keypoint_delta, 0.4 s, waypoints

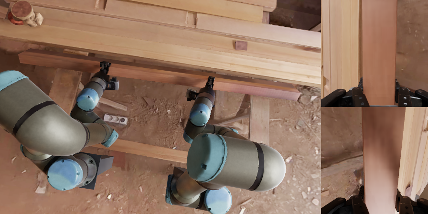R 326 1008 318, 38 66 65, 6 -71 70, 47. L -181 1041 391, 13 71 69, -7 70 -71, 47. Camera 1863, 8 98 19, 100 -8 0

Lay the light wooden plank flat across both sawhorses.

R499504503503469532498527474 L499502504505469532499524474
